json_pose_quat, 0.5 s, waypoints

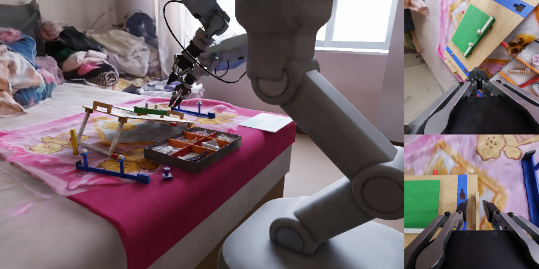R 621 -157 76, 50 26 -83, 1 -96 -29, 36. L 436 54 237, 50 40 -77, -58 -50 -64, 0. Camera -461 948 466, 59 -73 -33, -78 -63 0
{"right": {"position": [0.621, -0.157, 0.076], "rotation": [0.143, -0.955, 0.035, -0.256], "gripper": 0.036}, "left": {"position": [0.436, 0.054, 0.237], "rotation": [0.302, -0.854, 0.395, -0.152], "gripper": 0.000}}

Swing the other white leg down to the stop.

{"right": {"position": [0.630, -0.151, 0.044], "rotation": [0.137, -0.956, 0.033, -0.256]}}
